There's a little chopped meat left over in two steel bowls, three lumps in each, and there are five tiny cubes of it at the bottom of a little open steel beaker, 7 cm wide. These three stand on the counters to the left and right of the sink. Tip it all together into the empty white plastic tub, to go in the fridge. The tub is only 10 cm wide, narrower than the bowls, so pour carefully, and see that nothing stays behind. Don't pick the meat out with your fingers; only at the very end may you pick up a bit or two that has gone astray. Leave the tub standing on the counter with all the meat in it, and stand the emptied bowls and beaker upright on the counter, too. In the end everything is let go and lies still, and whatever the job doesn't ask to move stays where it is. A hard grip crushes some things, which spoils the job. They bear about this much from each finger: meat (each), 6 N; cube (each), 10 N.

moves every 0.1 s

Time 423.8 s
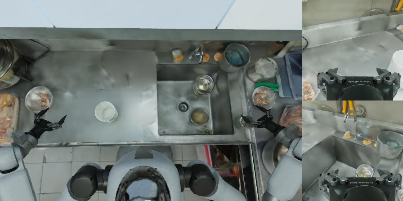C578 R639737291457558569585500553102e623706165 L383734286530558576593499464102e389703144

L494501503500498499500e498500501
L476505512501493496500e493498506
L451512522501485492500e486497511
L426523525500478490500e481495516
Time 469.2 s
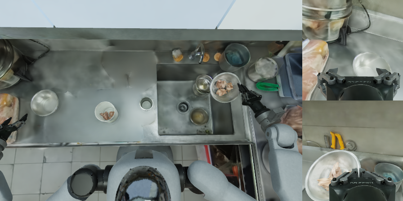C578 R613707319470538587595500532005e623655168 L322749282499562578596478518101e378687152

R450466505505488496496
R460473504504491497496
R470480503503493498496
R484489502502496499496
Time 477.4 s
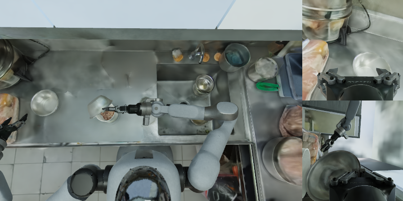C578 R443717286405471494530405494005e601714278 L322749282499562578596478518101e378687152

R491477510491502493496
R488468514487502490496
R488460514487502490496
R487461514487502490496
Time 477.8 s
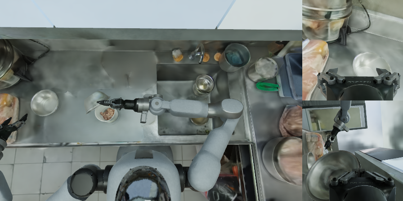C578 R438708293401485503515402513005e602706281 L322749282499562578596478518101e378687152

R492474506493500495496
R497487498
R500501498
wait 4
R500501503499501499496e500500500
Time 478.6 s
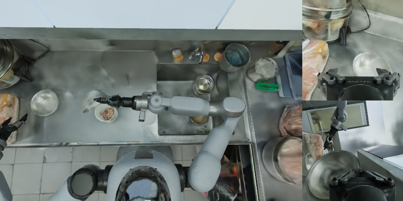C578 R436703294401488503512402516005e601703283 L322749282499562578596478518101e378687152

R500505516497504498496e499500500
R501510533493508498496e498502501
R502517550489511496496e497503501
R505524563486514495496e496504502
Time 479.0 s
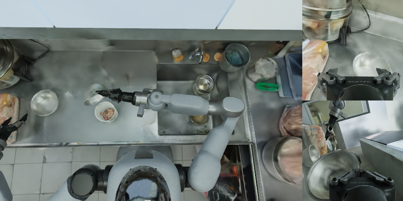C578 R437709308401494516510404528005e600703283 L322749282499562578596478518101e378687152

R510529573483517494496e496504502
R515538578479518494496e495505502
R521543579477519494496e495506502
R527550577474519493496e494507502
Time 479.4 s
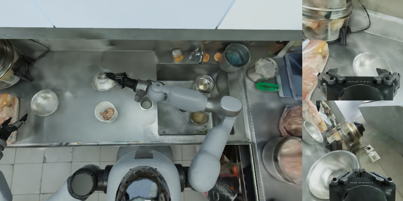C578 R444726338409513539512417554005e598705284 L322749282499562578596478518101e378687152

R532553571472519494497e494507502
R535555563470519496497e494507502
R536557552469518497497e494507502
R535555541468516498497e493507502
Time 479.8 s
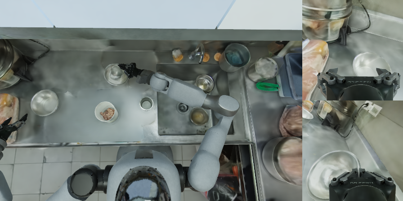C578 R457750360422539549524448582005e596708284 L322749282499562578596478518101e378687152

R533550530468515500497e493507502
R529543521470514502497e494507501
R524537513471512503497e494507501
R519530507473510504497e494506501
